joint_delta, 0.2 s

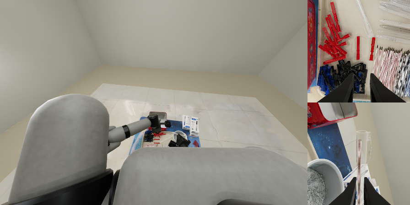R joints 51 22 -7 -116 -71 -2 12, 356 -134 147, 95 11 -29, 31 -33 89, 8. L joints -17 28 -59 -102 -33 55 -62, 387 31 140, -9 -16 -98, -99 -4 10, 17. Torso joints 560. Base. Camera 66 61 808, 70 0 -71, 1 -100 0

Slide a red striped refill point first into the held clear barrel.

R504492478494419559498494 L516492528494532470492506 B500500500
